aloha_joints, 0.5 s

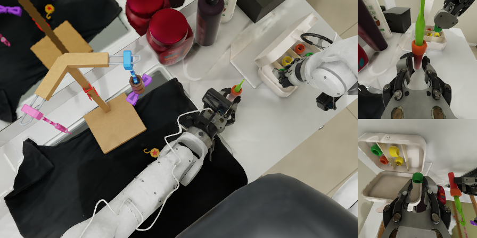R joints -100 47 57 -130 -151 -12 -3, 293 -428 102, 34 -5 -94, -13 99 -10, 26. L joints 30 -95 19 -64 27 6 18, 332 -286 62, 25 -95 -19, -97 -26 2, 20. Camera 211 -7 980, 17 -13 -98, -61 -79 0
[0.515, -1.652, 0.327, -1.112, 0.479, 0.107, 0.315, 0.17, -1.744, 0.824, 0.992, -2.262, -2.631, -0.204, -0.046, 0.21]

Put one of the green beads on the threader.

[0.515, -1.652, 0.327, -1.112, 0.479, 0.107, 0.315, 0.00, -1.655, 0.897, 0.974, -2.338, -2.611, -0.187, -0.063, 0.00]
